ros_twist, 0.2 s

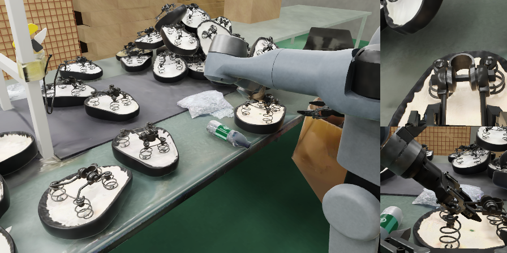R 367 -217 176, 96 13 -24, 14 -99 2, 103. L 577 -246 103, 29 -71 -64, -96 -23 -18, 49. Camera -161 756 661, 69 -53 -49, -61 -79 1

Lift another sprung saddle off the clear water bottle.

right_twist: {linear: {x: 0.000, y: 0.000, z: 0.000}, angular: {x: 0.00, y: 0.00, z: 0.00}}
right_gripper: {position: 0.103}
left_twist: {linear: {x: 0.002, y: -0.003, z: 0.005}, angular: {x: -0.01, y: -0.01, z: 0.00}}
left_gripper: {position: 0.072}
